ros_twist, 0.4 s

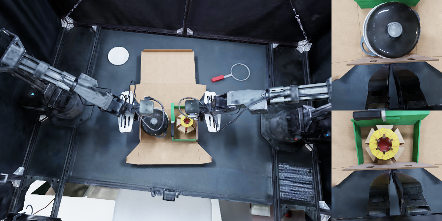R -18 -92 82, -4 32 -95, 99 11 0, 0. L -43 157 86, 4 -33 -94, -99 -12 -1, 0. Camera -243 30 897, 29 2 -96, 10 -99 1

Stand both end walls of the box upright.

right_twist: {linear: {x: 0.000, y: -0.006, z: 0.005}, angular: {x: 0.00, y: 0.00, z: 0.00}}
right_gripper: {position: 0.000}
left_twist: {linear: {x: -0.002, y: 0.004, z: 0.004}, angular: {x: -0.01, y: 0.01, z: 0.00}}
left_gripper: {position: 0.000}
